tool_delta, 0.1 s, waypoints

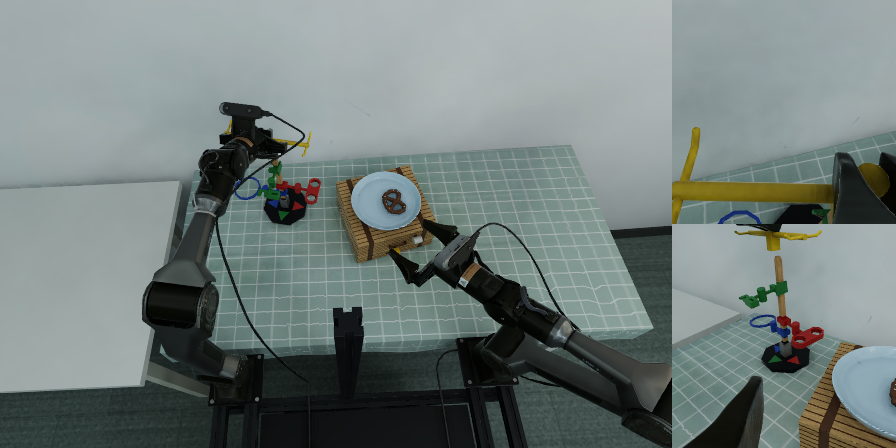R 140 717 370, -69 13 71, 72 8 69, 100. L -178 660 616, 18 52 84, 98 0 -21, 16. Camera 981, -2 87 50, 100 2 0

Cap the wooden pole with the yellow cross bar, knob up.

R500500499499500499500 L502505504499503500484
